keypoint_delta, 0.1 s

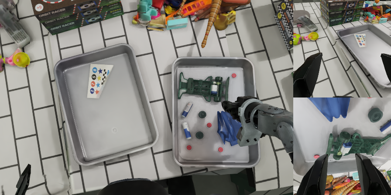R 226 704 117, -20 91 36, -98 -17 -11, 34. L -302 602 -37, 25 25 93, 97 -7 -24, 82. Camera 779, 0 98 18, 100 0 0

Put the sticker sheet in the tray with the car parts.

R527499513496497505496494509 L500500500500500500500500500
